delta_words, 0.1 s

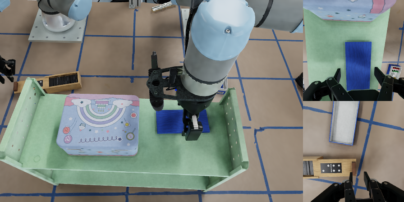R -514 718 484, 1 100 0, -97 0 -23, 30. L 103 505 235, 0 100 1, -5 -1 100, 81. Camera 807, 4 87 49, 100 -5 0

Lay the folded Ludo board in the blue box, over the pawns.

R right 0 L down 18 away 4 tipaway 0 close 1
